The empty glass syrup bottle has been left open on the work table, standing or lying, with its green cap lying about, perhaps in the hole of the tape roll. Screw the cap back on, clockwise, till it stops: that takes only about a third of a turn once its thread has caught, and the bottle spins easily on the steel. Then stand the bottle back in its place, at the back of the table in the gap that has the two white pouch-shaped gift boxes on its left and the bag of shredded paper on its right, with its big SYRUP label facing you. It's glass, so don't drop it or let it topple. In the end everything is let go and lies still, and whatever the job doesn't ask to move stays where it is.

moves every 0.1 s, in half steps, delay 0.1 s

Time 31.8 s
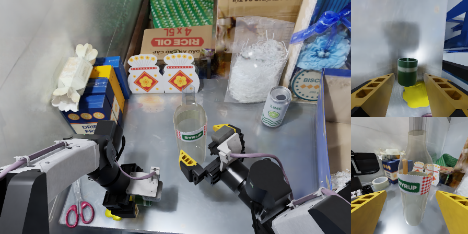C554 R501634333438502578578500562094 L462671310531595493488496401056

R482504545500508500500 L529486499501510463500
R484506539498506500500 L525486500502506473500
R486506534 L521486501502504481500
R487506532 L517488502501502485500
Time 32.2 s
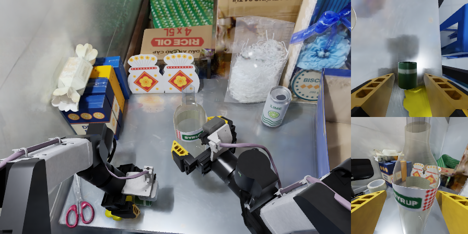C554 R498634338439501579579500561094 L463671310543590491485497401056

R488506529 L515488501501502487500
R491508525 L513490501501500487500
R491506525 L511490502502500489500
R490506525 L509494502501500494500
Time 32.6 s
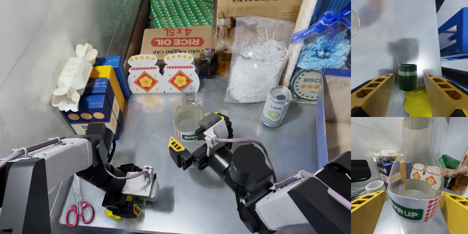C554 R496634341439501580580500561094 L465670310547588491484498401056

R490506525 L504496501
R492506520
R496508517
R497508515
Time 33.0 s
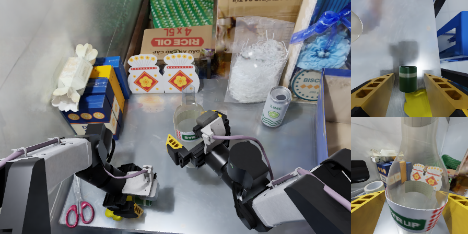C554 R495633342439501580580500561094 L466670309549587491484499401056

R497508515
R497506515
R497506515
R498506511
R499504506
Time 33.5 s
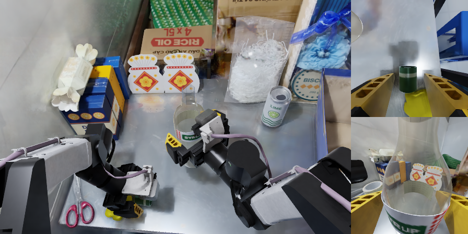C554 R494634343440501580580500560094 L466670309549587491484499401056

R501502504
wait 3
R506500501 L501504504
R511500502 L501508506
R511500502 L501508506
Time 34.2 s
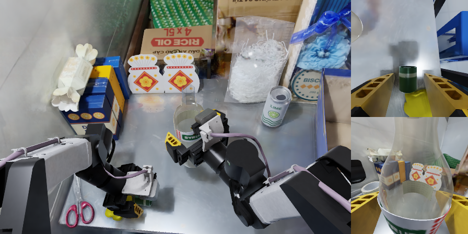C554 R494634344441502581581500559094 L466670309549587491484498401056

R506500499 L501506504
R506500499500500498460 L499502506502500501460
R506500501500500498460 L499502506502500501460
R504498499502498500460 L501502504500500500466
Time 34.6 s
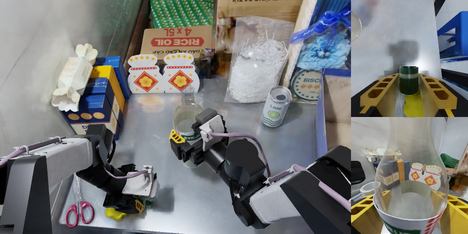C554 R495634344442502581581500558074 L466670309549586490484498401034

R503498497502498500460 L500502502500500500469
R503498497502498500460 L499500502500500500469
R503498497 L499498502502500500469
R503488497 L500490502
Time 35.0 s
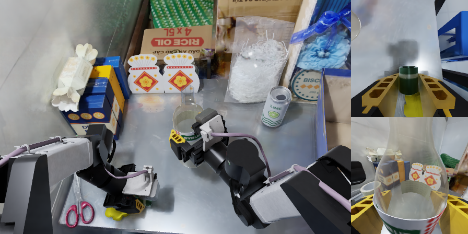C554 R495634344441502581581500559075 L466671309549586490484498401032

R503476497501500498490 L500482502
R506458490506504490490 L495458505502500501490
R509440486513508485490 L490438509503498503490
R511436479522514478490 L478422522508498506490
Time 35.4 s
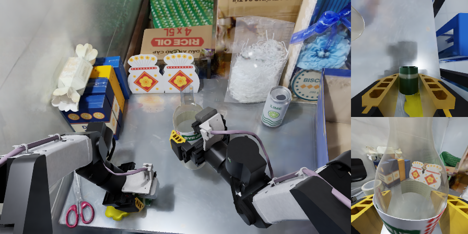C554 R495634344441507580581499559075 L465668310549586488484496401032

R515432476531518474490 L469416532511498510490
R509432479532516478490 L471438525511498510490
R512430483534518478490 L467440526511500512490
R517428484535520475490 L460436524509498512490
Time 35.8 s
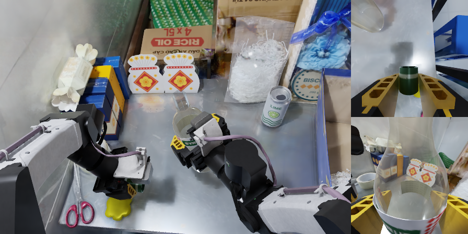C554 R497634340446512583582484555075 L462657314546588491486497401032

R515430486532518480490 L463442525511498512490
R516432488532518478490 L463440527511498512490
R518436490533518474490 L463432525510498514490
R518440490530516479490 L469442524511500512490
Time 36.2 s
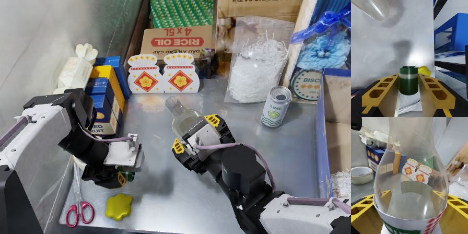C554 R498632338453513587581468549075 L457647318541591493488498401032

R519444493529518477490 L469440526510498514490
R519448495530518472490 L471436523506498517490
R518448496527516477490 L473444525508496515490
R520454499527518475490 L480448527506494517490
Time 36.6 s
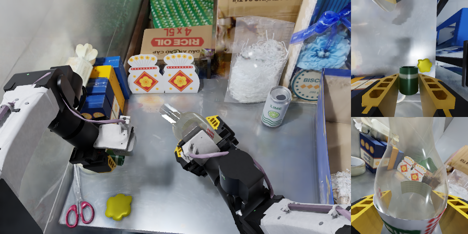C554 R500632337460514590577452542075 L453636323535594499488504401032

R521458501528518471490 L486446526503490520490
R518458500525516476490 L490454525504490518490
R520468506524516472490 L508454527507488521490
R521478509525518467490 L523452527506486523490
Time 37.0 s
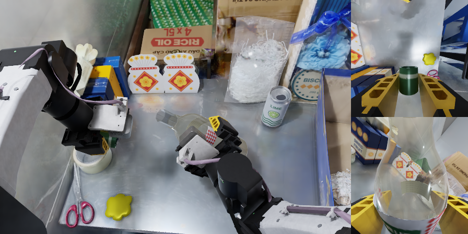C554 R503633337467514593571438534075 L451627329526596506491508401032

R516480508523516474490 L520464522505488519490
R519496512517516467490 L528472522505484521490
R520500514516516465490 L537478518506482523490
R515494513518514471490 L536482514505484519490
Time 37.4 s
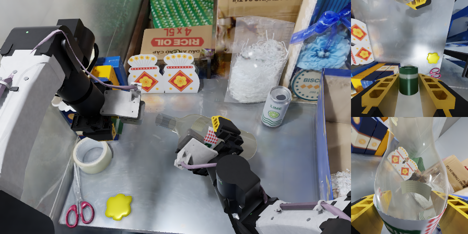C554 R505635339474513596562426527075 L457620334516598511493512401032

R518494514516516474490 L529490512504484516490
R518490516516516474490 L525498510501484514490
R518490516515514476490 L529502508501488512490
R514482515516512480490 L522502505502490510490
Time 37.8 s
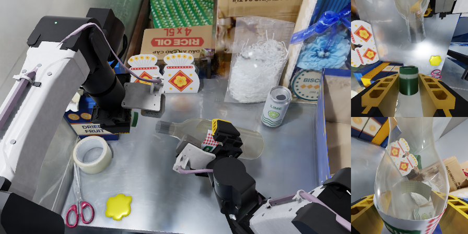C554 R507640340480514597551417522075 L465618336509599515496515401032

R509474512515510486490 L515502505502490508490
R509470512514510490490 L514504505501492506490
R510468514515510492490 L514506505501494506490
R508466515515510494490 L514506505501496504490
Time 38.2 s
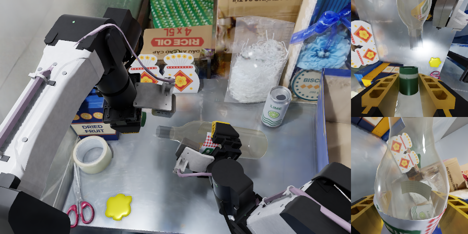C554 R508642341482515597544413521075 L468619336506599515498515401032

R508466515516510496490 L511506504
R505462513514508499490 L511506504
R505460513515508501490 L511506504
R505458513513508503490 L507506503
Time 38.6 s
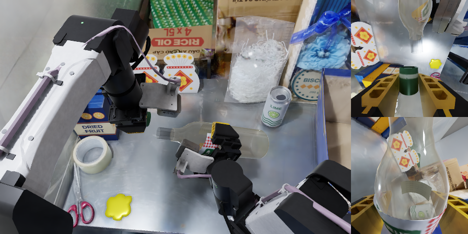C554 R508643341484514598542411520075 L470619337505599516499516401032

R503458514513508503490 L502506501
R503462512511506504490
R500468508511504504490
R499478504507502503490
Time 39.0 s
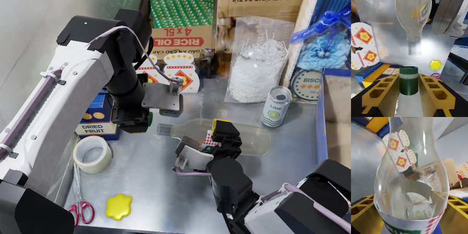C554 R509641342486512598542411516075 L471620337505599516499516401032

R499486502
R498492500
R498494499
R498496499
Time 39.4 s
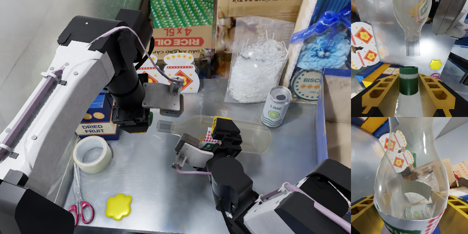C554 R509639343487509599543411513075 L471620337504599516499516401032

R498496499
R498494499 L503508495
R498494499 L504512493
R498494499 L504514491
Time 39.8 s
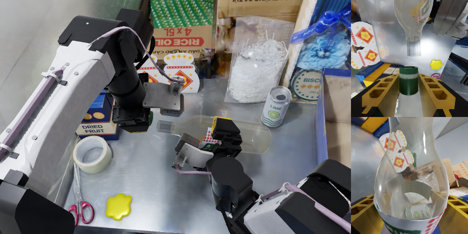C554 R509639343487509599543411513075 L471620337504598517500517401032

L503516485
L502516483
L502514481
L504508483
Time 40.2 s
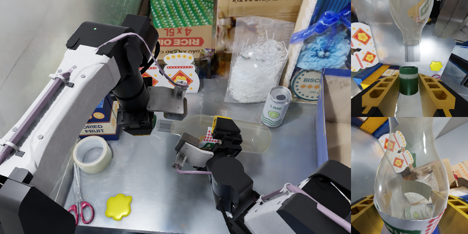C554 R509638343487508599543411513075 L473623337504599515499515401032

L507502486
L507500488
L513500487
L517500486
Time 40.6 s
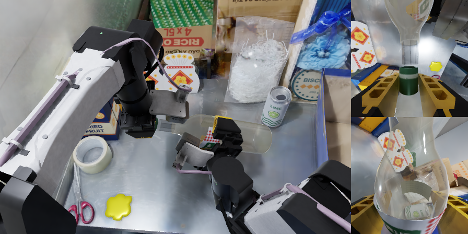C554 R510639343489509599543411513075 L473625337502599516500516401032

L520500487
R496500499 L522504487
R493500497 L526506488499502494490
R491500498 L527508485499502494490
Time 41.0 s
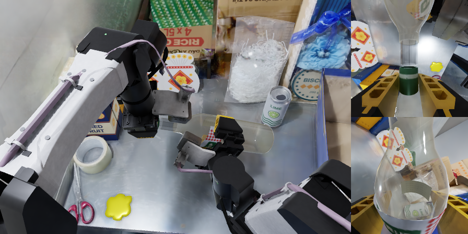C554 R511639343490509599543410512075 L474625337500599517500517401032

R491500498 L531510484498502492490
R489500496 L535514483496504491490
R487500497500494500490 L537512483495504489490
R486500495500494500490 L537510483493506487490
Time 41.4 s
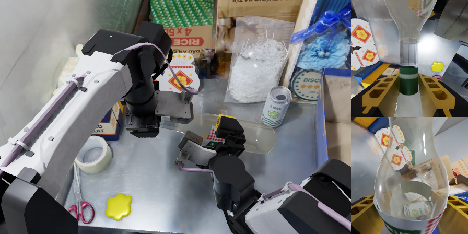C554 R512639344491509599543410512075 L474625338497598519501519402032

R485500495500492502490 L535510482492506485490
R485500495500492502490 L535510482492506485490
R485500495500492502490 L535510482492506485490
R485500495500492502490 L535510482492508485490
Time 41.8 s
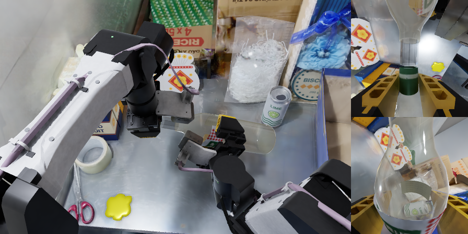C554 R512639344492509599543410511075 L474625338496598520502520402032

R485500495500492500490 L535510482492508485490
R485500495500492500490 L535510482492508485490
R485500495500492502490 L535510482492508485490
R485500495500492502490 L526506479492508485490
R485500495500492502490 L520504479490508486490
R485500495500492500490 L511500479492508485490
R485500495500492500490 L507496478492508485490
R487500497500494502490 L505494476492508485490
R493500497 L507492476492508485490
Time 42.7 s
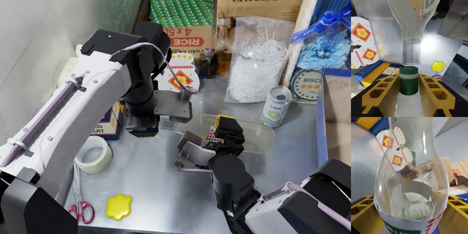C554 R510639344489509599543411513075 L473625338496598519502520402032

L505492476492508485490
L505490478492508485490
R504502501 L503488479495508487490
R509502502 L506486482497506486490
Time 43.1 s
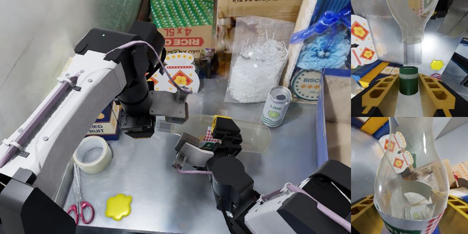C554 R509638343486508599543411513075 L472625337497598518502518402032

R509502502 L508486484499506488490
R511502502 L508488484499506488490
R511502502 L508488484497506488490
R509502502 L508488484497506488490
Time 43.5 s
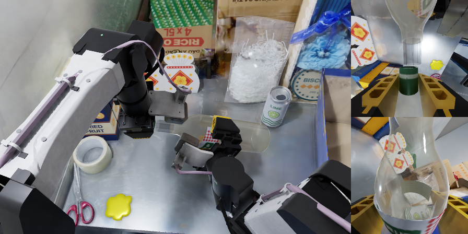C554 R508638343486508599543411514075 L471625337498598517501517401032

R509502502 L508488484497506488490
R509502502 L507490488500504490490
R509502502 L504494491
R507502503 L497500495
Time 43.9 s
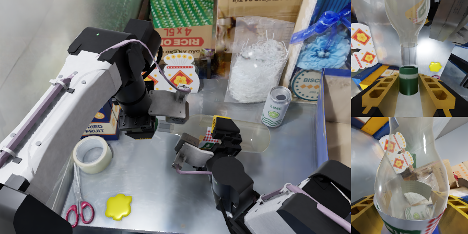C554 R509638343486508599543411513075 L474623335504599517499517401032

R507502503 L491502498
R507502503 L490502500
R507502503 L492502500
R507502503 L494500501
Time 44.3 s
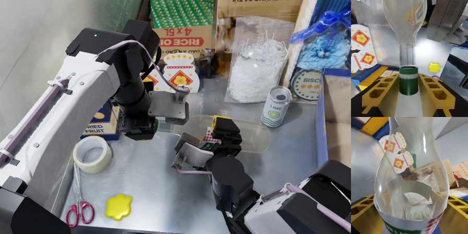C554 R509638343486508599544411513075 L474623335505599516499516401032

R504502501 L496500501
R504502501 L497500503
R504502501 L496500501
hold
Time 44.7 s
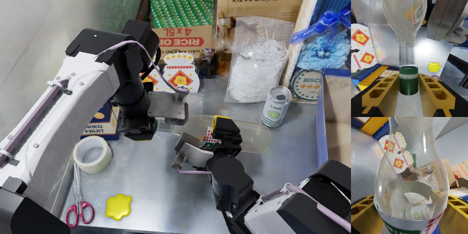C554 R509638343486508599544411513075 L473623335505599516499516401032

hold
hold
hold
hold
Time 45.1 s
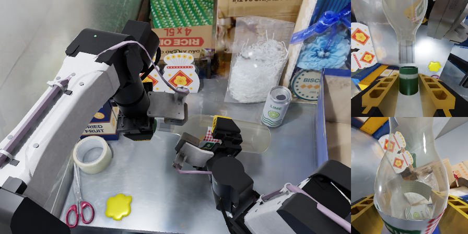C554 R509638343487508599544411513075 L473623335504599516500516401032

L502494501
L505490503
L505490503
L506488507
L509490510
L513492511
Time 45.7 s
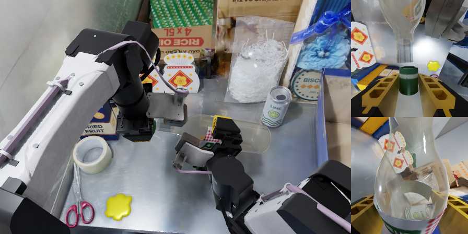C554 R509638343487508599544411513075 L472624334503599515499515401032

L515494511
L517496512
L524498513
L526500514
L524502515
L526504514
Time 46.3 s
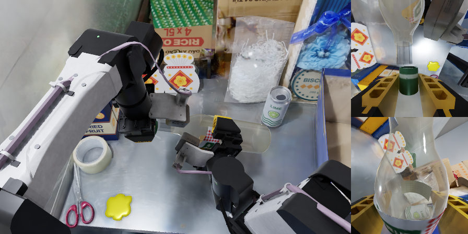C554 R509638343487508599544411513075 L473624334503599516499516401032

L530508513
L530508513
L533512511
L537514510
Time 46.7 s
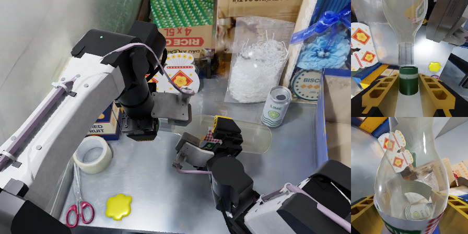C554 R509638343488509599543411513075 L474623334502598518500518402032

L535514510495502497490
L532516507495502495490
L530514505493504496490
L524510505495502495490
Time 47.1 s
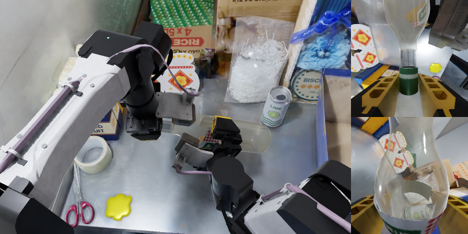C554 R509638343487509599543411514075 L476624335501598519500519402032

L522510505495502495490
L522508505495502495490
L517506504497500495490
L509502504
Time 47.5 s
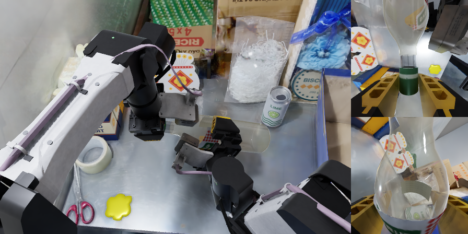C554 R509638343486509599543411514075 L478625335502599517499517401032

L503500503
L503500503
hold
hold
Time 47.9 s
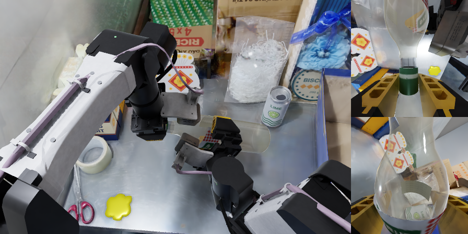C554 R509638343487508599543411514075 L479625335504599516500516401032

hold
L499498502500500500525
L499498502500500500525
L498500500500500500520
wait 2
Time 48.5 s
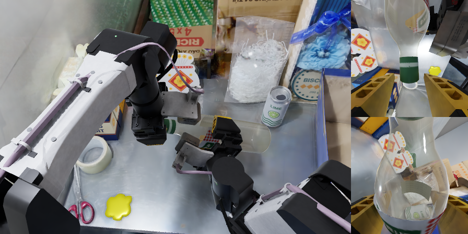C554 R509638343487508599543411513075 L479625336504599516500516401056

hold
L500500498500502490500
L502500500501504477500
L505500497499508463500
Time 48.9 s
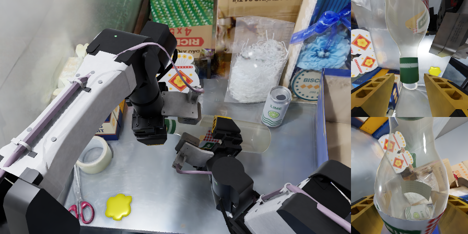C554 R509638343487508599543411513075 L480625336506598517500517401056

L501502487498510455500
L506496482498514449500
L512494481500516447500
L516494480499518445500
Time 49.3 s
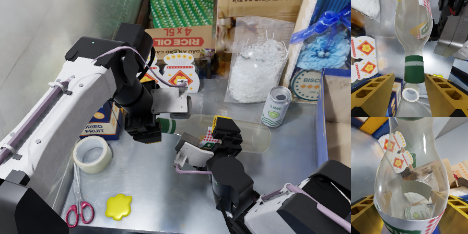C554 R509638343487508599543411513075 L479626338524596517503517401056

L518494479499518445500
L520492479501518442500
L520488479501516442500
L519486477501516442500
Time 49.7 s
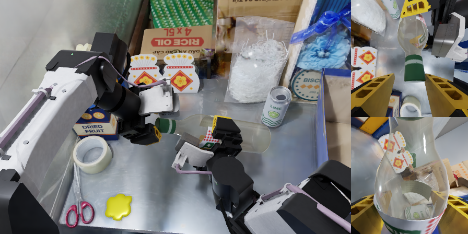C554 R509638343487508599543411513075 L480628338551585514502515401056

L520484479503516442500
L520484481505516441500
L518484481504516439500
L516486482503516444500
